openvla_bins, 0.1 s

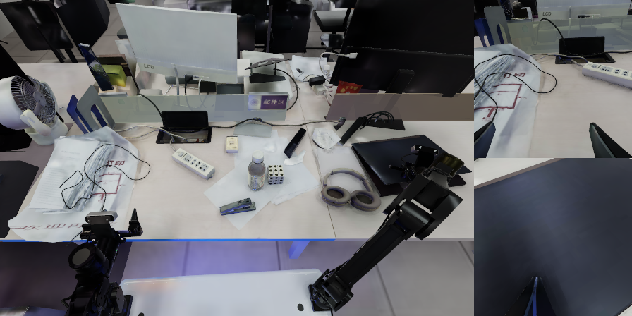R 657 46 873, 27 -14 95, 93 28 -22, 0. L -373 173 716, -8 -68 73, 100 -2 9, 88. Camera 794, -2 -62 -79

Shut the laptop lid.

128 135 133 126 127 129 0 128 128 128 128 128 128 255
